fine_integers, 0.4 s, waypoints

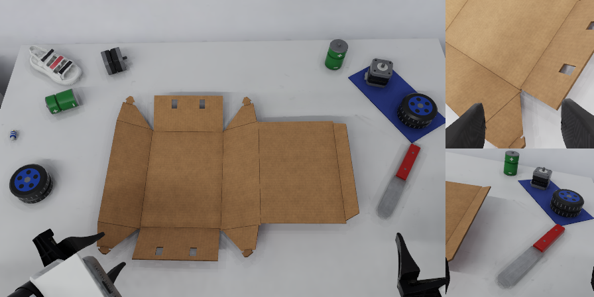R 174 -288 141, 96 5 -28, 9 -99 14, 88. L 158 191 114, 65 -40 -64, -73 -57 -39, 47. Camera 5 1 706, 49 2 -87, 1 -100 -2
17433,-28849,14120,24588,2378,18474,8840,15817,19123,11372,24339,-14542,13269,4735

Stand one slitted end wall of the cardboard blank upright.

17433,-28849,14120,24587,2379,18474,8840,15904,16138,8990,23840,-21025,11066,3061
